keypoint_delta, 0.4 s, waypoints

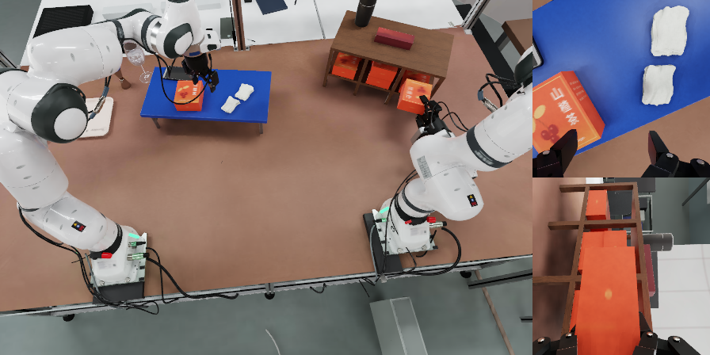R 587 964 785, -23 0 97, 1 -100 0, 50. L -252 881 809, 1 100 0, 86 -1 -50, 75. Camera 1136, -2 90 43, 100 2 0

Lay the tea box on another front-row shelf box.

R505500516501462499501540499 L500500500504500498496500502
